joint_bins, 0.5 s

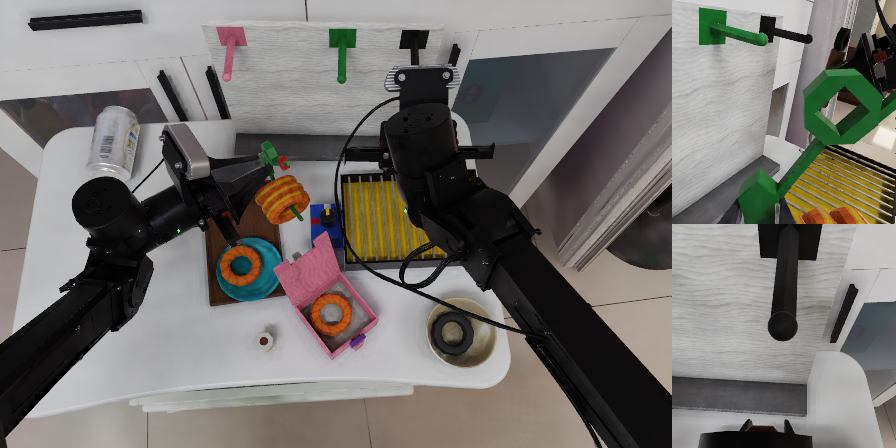R joints 32 111 110 -30 23 18, 520 -78 203, 84 3 -55, 2 -100 -1, 16. L joints -8 102 65 46 49 -7, 471 108 183, 54 -84 -1, -83 -53 19, 18. Camera 158 12 761, 38 0 -93, 1 -100 0

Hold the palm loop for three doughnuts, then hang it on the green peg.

124 145 154 112 126 130 0 129 128 123 135 125 128 0
